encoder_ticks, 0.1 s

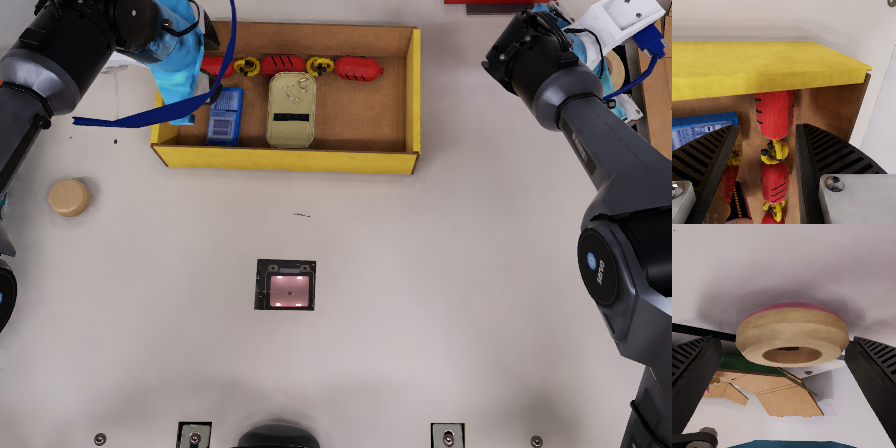R joints 10 130 -94 -54 56 103, 509 -354 170, 35 -62 -70, 88 48 1, 95. L joints -16 124 -103 -4 52 -105, 502 130 200, 35 -15 -92, 94 5 35, 35. Camera 122 -29 834, 27 1 -96, 0 -100 -1
2165,3525,983,1434,2685,3221,95,1861,3458,873,2006,2641,851,35

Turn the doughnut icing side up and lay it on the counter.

2169,3535,985,1433,2673,3220,92,1863,3392,884,2006,2695,854,40
